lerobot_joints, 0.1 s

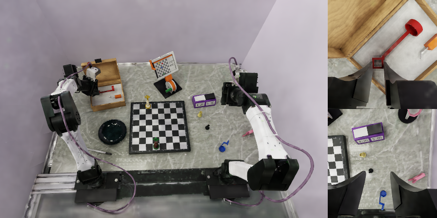R joints -3 68 65 -44 -1 1, 313 -318 225, 69 -3 -72, -5 -100 -1, 52. L joints 16 121 89 -28 31 40, 492 375 68, 56 -38 -73, -55 -84 1, 21. Camera -173 22 953, 52 -4 -86, -4 -100 2
{"right_j1.pos": -3.0, "right_j2.pos": 68.5, "right_j3.pos": 65.3, "right_j4.pos": -43.5, "right_j5.pos": -0.7, "right_j6.pos": 1.0, "right_grip.pos": 61, "left_j1.pos": 15.8, "left_j2.pos": 120.8, "left_j3.pos": 89.1, "left_j4.pos": -27.7, "left_j5.pos": 31.0, "left_j6.pos": 40.1, "left_grip.pos": 25}

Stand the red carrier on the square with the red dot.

{"right_j1.pos": -3.0, "right_j2.pos": 68.5, "right_j3.pos": 65.3, "right_j4.pos": -43.5, "right_j5.pos": -0.7, "right_j6.pos": 1.0, "right_grip.pos": 61, "left_j1.pos": 10.9, "left_j2.pos": 121.0, "left_j3.pos": 101.4, "left_j4.pos": -37.9, "left_j5.pos": 25.6, "left_j6.pos": 41.6, "left_grip.pos": 0}
